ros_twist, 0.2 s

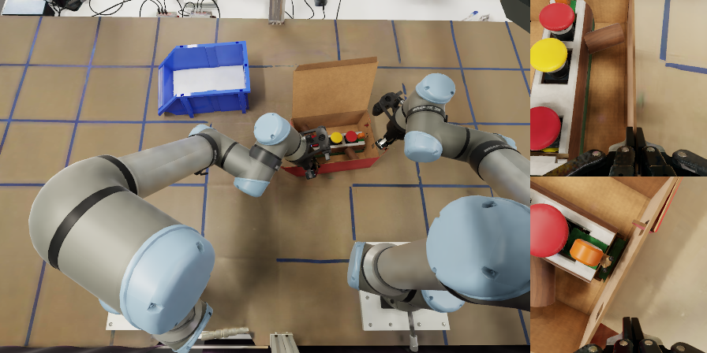R 422 -341 84, -1 0 -100, 58 -82 -1, 3. L 349 -117 91, 3 -50 -87, -99 -14 5, 4. Camera 28 52 959, 31 -1 -95, 0 -100 1

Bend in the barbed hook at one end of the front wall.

right_twist: {linear: {x: -0.001, y: 0.010, z: 0.003}, angular: {x: 0.01, y: 0.00, z: 0.50}}
right_gripper: {position: 0.000}
left_twist: {linear: {x: 0.000, y: 0.000, z: 0.000}, angular: {x: 0.00, y: 0.00, z: 0.00}}
left_gripper: {position: 0.000}
